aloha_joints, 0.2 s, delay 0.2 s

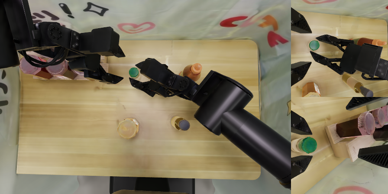R joints -3 -24 51 -95 -2 25 17, 289 69 101, 30 67 -68, 91 -41 0, 46. L joints -74 60 -110 -123 36 34 -22, 287 108 213, -2 -46 -89, -100 4 0, 62. Camera 161 4 785, 7 4 -100, 3 -100 -4
[-1.289, 1.054, -1.928, -2.152, 0.626, 0.595, -0.378, 0.60, -0.052, -0.424, 0.894, -1.660, -0.028, 0.432, 0.301, 0.44]

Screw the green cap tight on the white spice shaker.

[-1.264, 0.745, -1.817, -2.120, 0.896, 1.081, -0.142, 0.60, -0.029, -0.396, 0.882, -1.385, -0.045, 0.035, 0.280, 0.60]
